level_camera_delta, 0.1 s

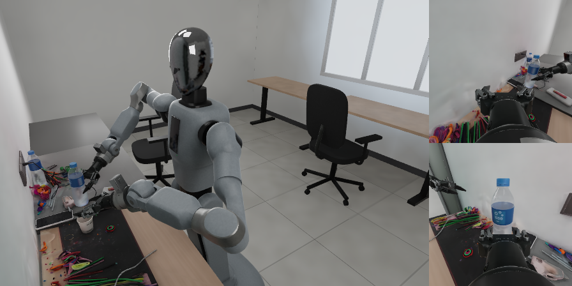R -651 768 1101, -29 36 -89, -95 1 32, 62. L -512 677 862, -89 37 25, 27 0 96, 92. Camera 927, 0 42 91, 100 0 0

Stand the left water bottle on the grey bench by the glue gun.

R490546546501503500483 L501503497500499499501
